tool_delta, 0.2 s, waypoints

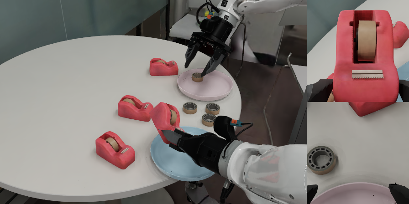R 127 465 852, -49 77 -41, -65 -1 76, 58. L 42 474 557, -65 23 72, 69 58 44, 50. Camera 562, 0 57 82, 100 0 0

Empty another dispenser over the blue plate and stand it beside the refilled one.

R500488508501501501501 L484496482500503508458
